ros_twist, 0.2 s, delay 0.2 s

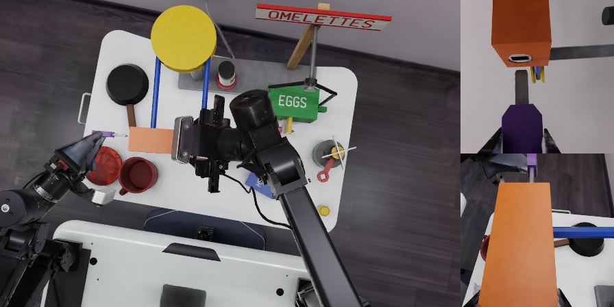R 303 29 310, -6 82 -57, 100 9 2, 46. L 287 196 303, 82 -57 0, 4 5 -100, 28. Camera 262 -67 999, 5 1 -100, 16 -99 0

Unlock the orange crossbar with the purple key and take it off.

right_twist: {linear: {x: 0.002, y: 0.001, z: -0.001}, angular: {x: 0.00, y: 0.00, z: 0.00}}
right_gripper: {position: 0.000}
left_twist: {linear: {x: 0.000, y: 0.000, z: 0.000}, angular: {x: 0.00, y: 0.00, z: 0.00}}
left_gripper: {position: 0.000}
